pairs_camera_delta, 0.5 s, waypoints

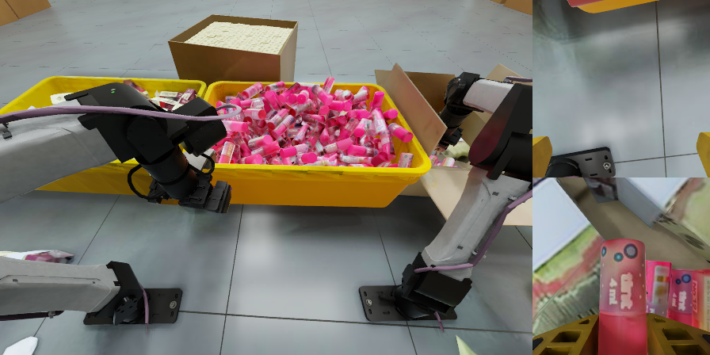R 547 -109 709, 27 38 88, 75 50 -44, 28. L -148 55 452, 3 50 86, 99 13 -11, 94. Camera 566, 0 -64 -77

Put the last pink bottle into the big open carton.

R: position x=+9 y=-5 z=+17 rotation rx=+3.0 ry=+0.1 rz=-1.6 grip=-7 | L: rotation rx=+0.0 ry=-0.2 rz=-0.1 grip=+1
